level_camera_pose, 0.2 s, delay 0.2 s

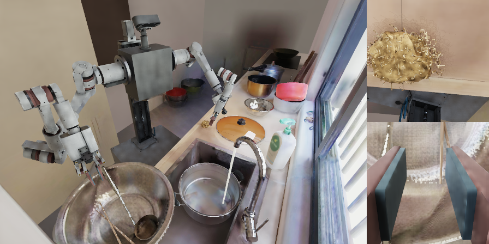R -304 518 404, 17 97 -18, -74 1 -67, 25. L 186 639 942, -23 96 17, -46 4 -89, 77. Camera 713, 0 56 83, 100 0 0
R424630351517597482426501433025 L546660486477596517454504411077

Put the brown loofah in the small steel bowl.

L546664494472594519446501416078
